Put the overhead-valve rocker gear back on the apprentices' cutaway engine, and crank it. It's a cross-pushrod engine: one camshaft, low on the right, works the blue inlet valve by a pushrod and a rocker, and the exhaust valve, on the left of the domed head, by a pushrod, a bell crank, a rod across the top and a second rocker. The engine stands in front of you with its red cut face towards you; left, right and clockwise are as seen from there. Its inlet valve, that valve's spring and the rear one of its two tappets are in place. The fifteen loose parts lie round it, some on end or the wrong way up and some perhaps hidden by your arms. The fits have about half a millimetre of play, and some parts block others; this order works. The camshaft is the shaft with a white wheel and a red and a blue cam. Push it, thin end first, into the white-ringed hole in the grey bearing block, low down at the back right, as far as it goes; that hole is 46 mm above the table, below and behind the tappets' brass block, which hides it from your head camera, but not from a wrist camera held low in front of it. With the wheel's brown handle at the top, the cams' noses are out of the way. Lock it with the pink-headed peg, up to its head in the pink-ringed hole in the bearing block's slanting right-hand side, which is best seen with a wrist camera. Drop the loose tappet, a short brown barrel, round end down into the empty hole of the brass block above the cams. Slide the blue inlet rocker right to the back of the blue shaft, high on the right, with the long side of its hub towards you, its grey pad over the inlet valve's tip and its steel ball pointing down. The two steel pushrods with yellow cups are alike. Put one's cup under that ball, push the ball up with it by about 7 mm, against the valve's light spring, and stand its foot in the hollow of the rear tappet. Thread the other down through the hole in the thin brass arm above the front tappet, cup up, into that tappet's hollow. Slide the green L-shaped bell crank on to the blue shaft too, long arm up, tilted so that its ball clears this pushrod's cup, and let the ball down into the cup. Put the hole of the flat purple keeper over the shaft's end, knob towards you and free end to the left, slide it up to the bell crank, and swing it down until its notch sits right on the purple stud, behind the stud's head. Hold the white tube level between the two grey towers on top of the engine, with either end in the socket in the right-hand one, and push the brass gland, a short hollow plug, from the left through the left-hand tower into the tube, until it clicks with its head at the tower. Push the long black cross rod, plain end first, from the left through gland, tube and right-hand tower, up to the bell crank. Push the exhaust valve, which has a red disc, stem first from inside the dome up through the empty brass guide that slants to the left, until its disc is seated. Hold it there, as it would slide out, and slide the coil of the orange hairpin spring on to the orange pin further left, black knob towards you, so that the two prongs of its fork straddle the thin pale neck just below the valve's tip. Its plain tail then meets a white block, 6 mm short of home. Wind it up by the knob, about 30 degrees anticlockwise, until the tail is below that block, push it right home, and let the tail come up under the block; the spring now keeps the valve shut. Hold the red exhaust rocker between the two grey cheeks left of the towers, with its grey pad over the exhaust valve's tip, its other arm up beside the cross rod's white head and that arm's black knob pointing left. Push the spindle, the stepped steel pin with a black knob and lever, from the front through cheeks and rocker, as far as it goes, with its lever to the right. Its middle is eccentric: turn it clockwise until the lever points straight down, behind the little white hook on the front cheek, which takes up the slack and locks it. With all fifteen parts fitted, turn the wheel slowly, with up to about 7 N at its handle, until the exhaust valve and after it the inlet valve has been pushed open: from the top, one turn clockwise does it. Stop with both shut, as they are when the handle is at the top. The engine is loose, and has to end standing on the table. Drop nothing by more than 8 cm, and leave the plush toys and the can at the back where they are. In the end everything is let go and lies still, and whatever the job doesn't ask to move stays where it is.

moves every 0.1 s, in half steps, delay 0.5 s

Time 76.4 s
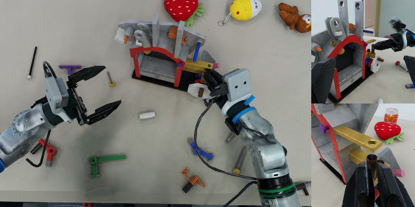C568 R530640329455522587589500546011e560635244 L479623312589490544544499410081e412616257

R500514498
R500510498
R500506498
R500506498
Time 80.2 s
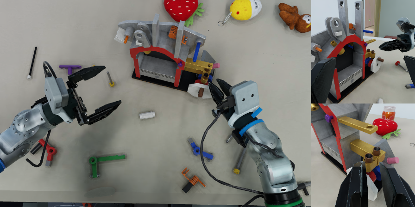C568 R534641323456522587589499545020e562633237 L479623312589490544544499410081e412616257

R497524442477470477511
R495524440477468477507
R497522440477470477509
R497522438477470477506
R497522438477470477509
R499522440477470477507
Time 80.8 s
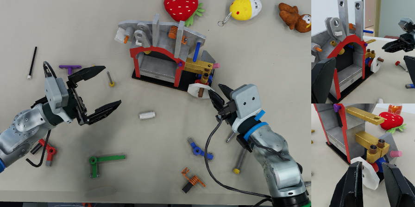C568 R534643316450533580584495555029e565629235 L479623312589490544544499410081e412616257

R501524442477470475509
R503524442477470475506
R503524444479474475500
R504522452481478479500
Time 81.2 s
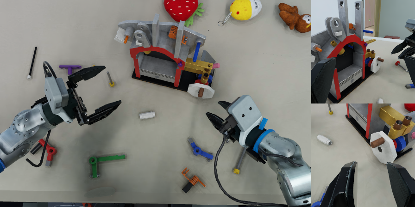C568 R533647305442552563570493571040e569620232 L479623312589490544544499410081e412616257

R504518462485482483500
R507512478491490488500
R507512480492492490500
R507512482492492490500
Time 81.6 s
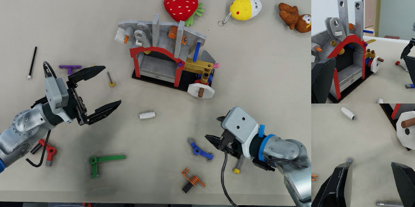C568 R532650294440568543554495584049e572613231 L479623312589490544544499410081e412616257

R509510484494492490500
R507512484494494490500
R507510486494494490500
R507510486494494490500
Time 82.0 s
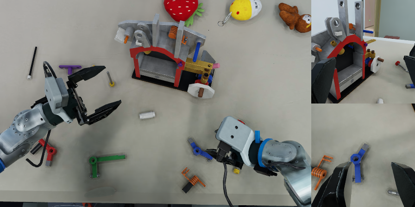C568 R532652289441574533546497589049e572609231 L479623312589490544544499410081e412616257

R509510486494496492500
R508508492496498494500
R508506500
R508504504
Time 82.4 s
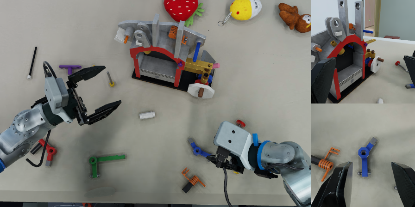C568 R532653285443578526539498592049e572607231 L479623312589490544544499410081e412616257

R508506502
R508504502
R508504504
R508504504
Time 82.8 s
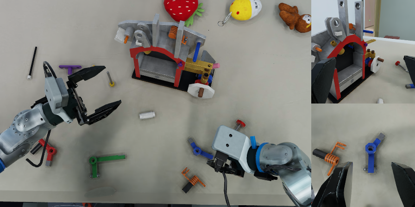C568 R532654283444580522536500593049e572605231 L479623312589490544544499410081e412616257

R506502504
hold
hold
hold
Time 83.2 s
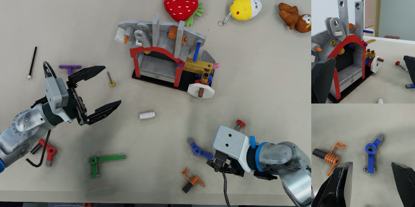C568 R532654283445580522536500593049e572605232 L479623312589490544544499410081e412616257

R490516504500500500486
R480528507500500500486
R478534507498502500492
R482536499
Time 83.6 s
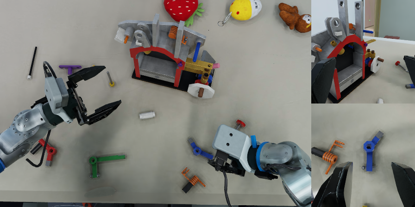C568 R533655284445581522537500593049e572606232 L479623312589490544544499410081e412616257

R484530499
R486524499
R488518501
R488516501
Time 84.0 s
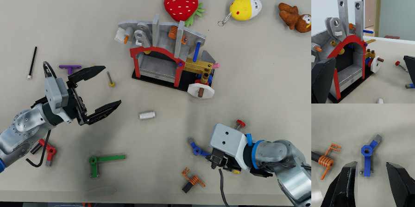C568 R531657285445581523537499593036e572609234 L479623312589490544544499410081e412616257

R488514503
R488514503
R490514502
R492510500500500500464
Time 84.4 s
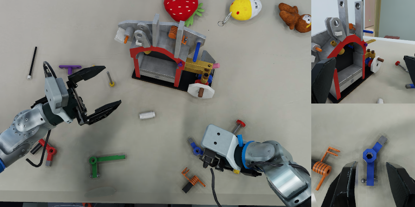C568 R529661285446581522538500593036e572613236 L479623312589490544544499410081e412616257

R494504500500498500464
R496500500500498500479
R496500500500498502483
R496500500502500502483
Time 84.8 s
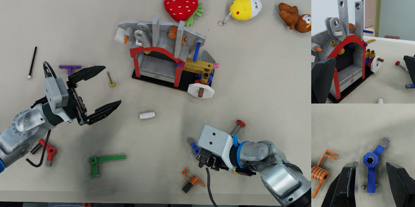C568 R527664286446581522538501593036e571615237 L479623312589490544544499410081e412616257

R496500500502500502483
R496500498
R496500498
R496500498
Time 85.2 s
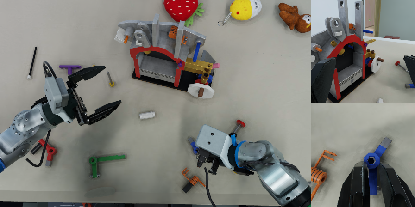C568 R527665286447582522538500593017e571616237 L479623312589490544544499410081e412616257

hold
hold
hold
hold
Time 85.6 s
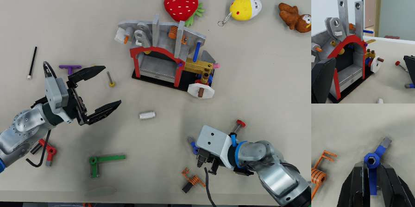C568 R527665286446581522538500593017e571616237 L479623312589490544544499410081e412616257

R504474500502500500490
R508446502506500498490
R504436510516500495490
R497442518526498495490
R493454526536498492490
R492458534544498490490
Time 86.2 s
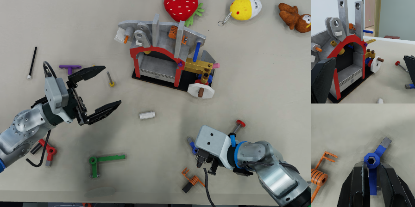C568 R526664286446581522538500593017e571615237 L479623312589490544544499410081e412616257

R490458539549498488490
R494458538551498485490
R494456538549498486490
R492456538549498486490
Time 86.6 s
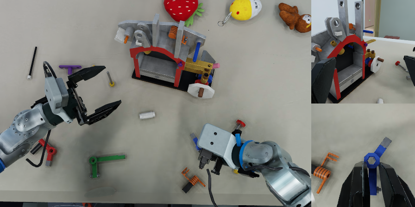C568 R527655288449580531537488592017e572610235 L479623312589490544544499410081e412616257

R492458538549498486490
R492460534549498486490
R492460534549496486490
R490460535549496488490
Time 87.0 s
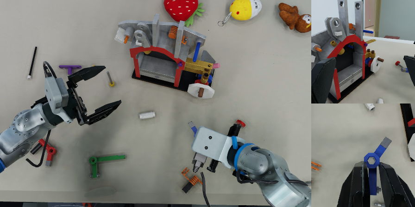C568 R525650292454574549535464587017e572610233 L479623312589490544544499410081e412616257

R490460535549496488490
R490460533549498486490e499506514
R490460531547498486490e499508518
R491464528547498486490
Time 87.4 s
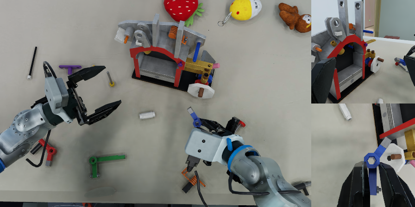C568 R524643299459559570529436571017e572611233 L479623312589490544544499410081e412616257

R493466528545498486490
R494464530547498486490
R492464530547498486490
R494466530545500486490
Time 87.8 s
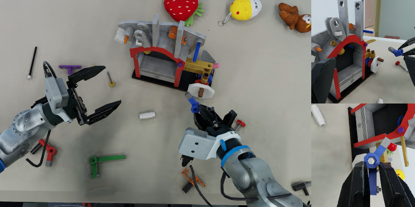C568 R522635305462539584522416549017e572613235 L479623312589490544544499410081e412616257

R493468528541500486490
R495472526537498486490
R499480524526498491490
R501488522516498493490
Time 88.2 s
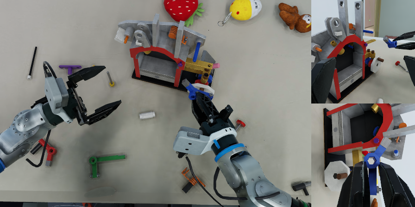C568 R521629311463518591515404525017e571616238 L479623312589490544544499410081e412616257

R501490518510500496490
R501490518508500498490
R501490518508500498490
R503490518508498498490
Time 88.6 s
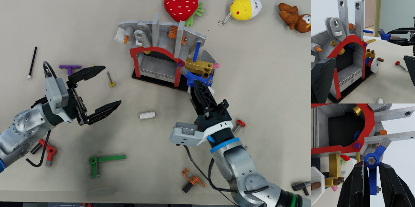C568 R520625315463503593509401506017e569619241 L479623312589490544544499410081e412616257

R503492512506498498490
R500492506e496508500
R500490504e496508500
R500490504
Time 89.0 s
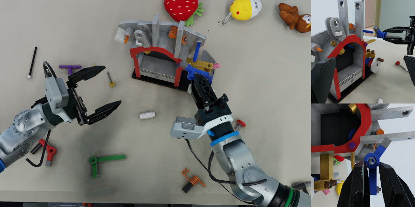C568 R520625318463499593507400502017e569620243 L479623312589490544544499410081e412616257

R500488504
R500490502
R500492502
R500494500
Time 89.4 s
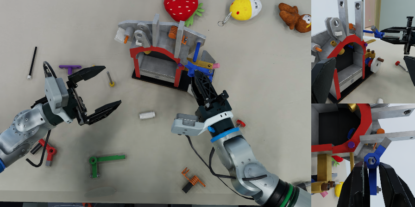C568 R520625320462498593507400501017e568621244 L479623312589490544544499410081e412616257

hold
hold
hold
hold
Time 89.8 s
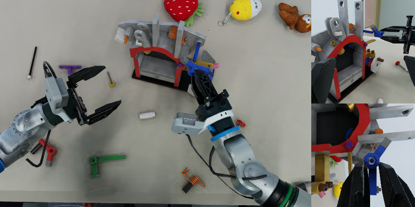C568 R520624320462497593506400500017e568621244 L479623312589490544544499410081e412616257

R498500506502504500490
R499500512502510498490
R499502510500508498490
R502506504
R502506502
R502504506
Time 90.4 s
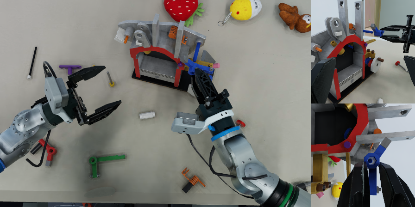C568 R520623320463496593506400498017e568622244 L479623312589490544544499410081e412616257

R502504508
R504504510
R505504512
R505502514
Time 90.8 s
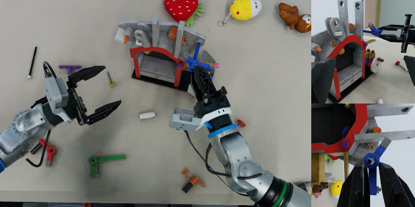C568 R520623322466496594505400498017e567623246 L479623312589490544544499410081e412616257

R503502512
R502502506
hold
hold
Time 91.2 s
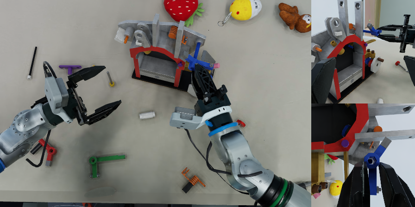C568 R521623323466496594504400498017e567623246 L479623312589490544544499410081e412616257

hold
R505500512
R507500520
R507500526
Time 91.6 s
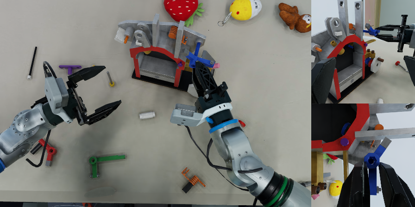C568 R521623324466496594504400498017e567623247 L479623312589490544544499410081e412616257

R507502528
R507502526
R507502522500500502490
R505502518
R505500518
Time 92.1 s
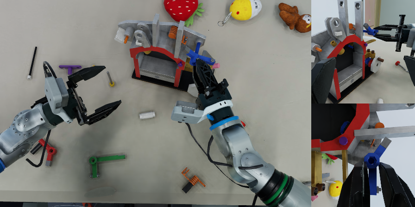C568 R522623327466496594505400498017e566623248 L479623312589490544544499410081e412616257

R505500518
R505502518
R505502514
R502500508
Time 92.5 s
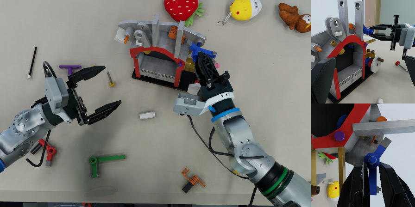C568 R523623331466496594505400498017e566623250 L479623312589490544544499410081e412616257

hold
hold
hold
hold
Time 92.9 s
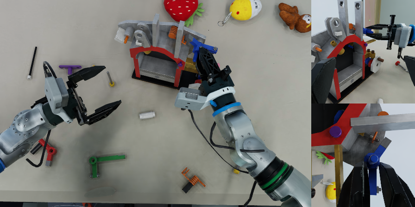C568 R524623333466496594505400497017e565623252 L479623312589490544544499410081e412616257

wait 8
R500500502
R500500500
R500500500500500500514
R498500500500500500513
R500500500500500500510
hold
hold
hold
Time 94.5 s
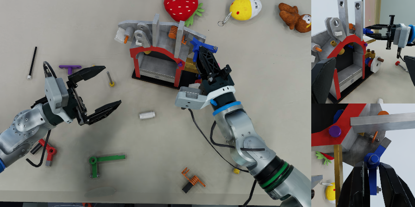C568 R524623333466496594505400497018e565623252 L479623312589490544544499410081e412616257

R503500490
R507502480
R509500476
R507496486
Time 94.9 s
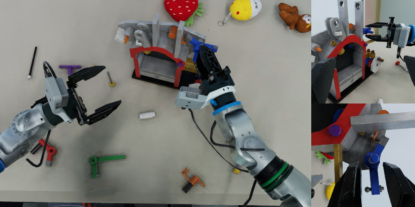C568 R524623333466496594505400497028e565623252 L479623312589490544544499410081e412616257

R505494488
R507498488
R507498484
R507498484
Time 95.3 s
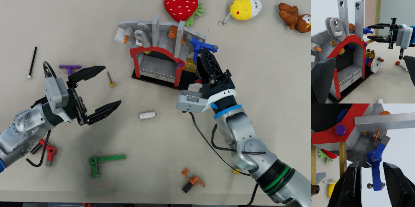C568 R524624331465496594505400498028e566623250 L479623312589490544544499410081e412616257

R507498484
R505498490
R504498496
R504498500
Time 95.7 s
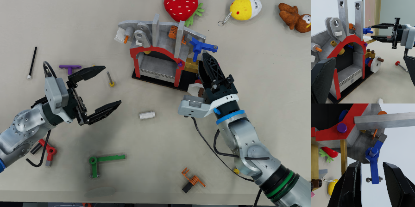C568 R525624328465496594505400498028e567622247 L479623312589490544544499410081e412616257

R504500500
R504500500
R504500500
hold
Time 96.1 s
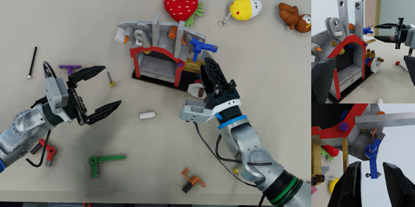C568 R526624326465496594505400497028e568621246 L479623312589490544544499410081e412616257

hold
hold
hold
R507510488491494488505
R517520475481488479505
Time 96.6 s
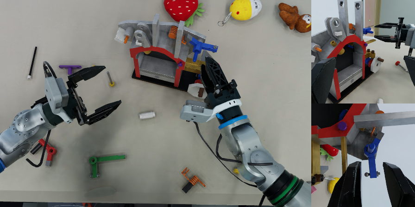C568 R526624326466496594505400497028e568620245 L479623312589490544544499410081e412616257

R518528467473484471505
R514528465471482473500
R514528465471484473500
R516530465471484473500
R518530465471484473500
R522530465471484473500
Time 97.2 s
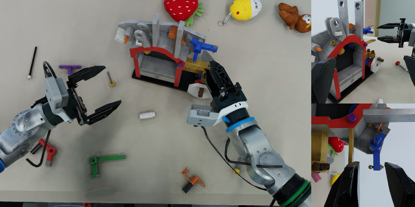C568 R530627323462508592493400506034e571614242 L479623312589490544544499410081e412616257

R526532467471486471506
R526532467471486471506
R528532467471488471506
R528530467471488471500
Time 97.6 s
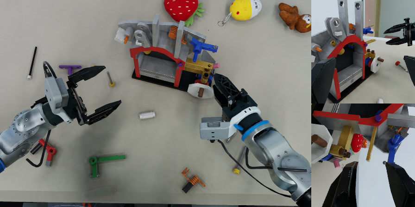C568 R532631317457528586477405519035e572604239 L479623312589490544544499410081e412616257

R528530467471488471500
R530530466470488469500
R534530466470488467505
R536530466470486467505
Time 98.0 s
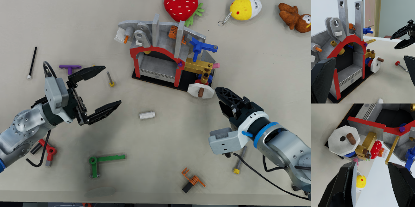C568 R535636310455553572455417533041e571595237 L479623312589490544544499410081e412616257

R536530466472486467500
R534532464472486467500
R534532464470488467500
R534530464470488469500
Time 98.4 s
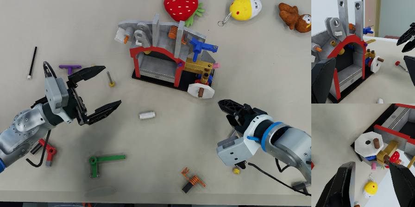C568 R538641304459569559441430540044e571592237 L479623312589490544544499410081e412616257

R534530464470488469500
R536532462470488467500
R534530464470488469500
R530526466475492473500
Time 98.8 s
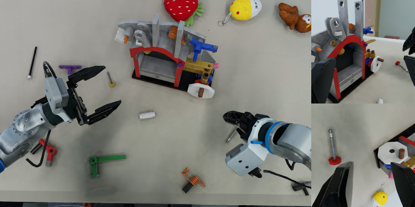C568 R544646297470587540423454543047e571594238 L479623312589490544544499410081e412616257

R527522473479494479500
R517516481485498487500
R511512485488496491500
R513512485490498491500
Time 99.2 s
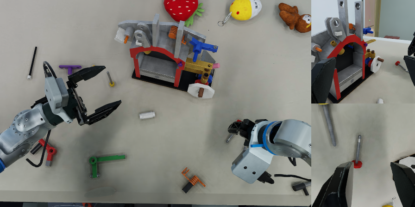C568 R548650292483595526413473542047e572597240 L479623312589490544544499410081e412616257

R511512485488498491500
R511512485487498489500
R511512485487496489500
R511512485490498491500
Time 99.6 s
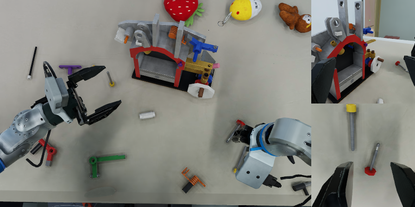C568 R551653288494599515409488539047e572600242 L479623312589490544544499410081e412616257

R507510490492500494500
R504506496
R502504498
hold
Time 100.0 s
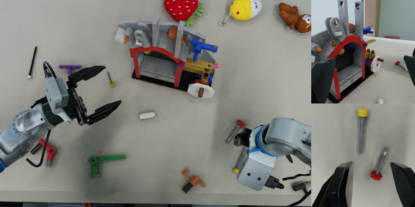C568 R553654286500600509407497537047e572601243 L479623312589490544544499410081e412616257

R502502498
R504502498
hold
hold
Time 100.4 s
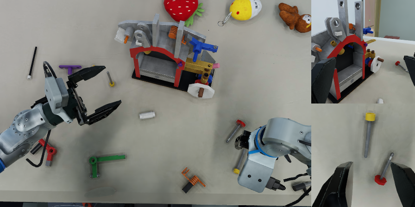C568 R554655285502600507407500536047e572602243 L479623312589490544544499410081e412616257

hold
hold
R502520502500506502476
R504536504500512502476
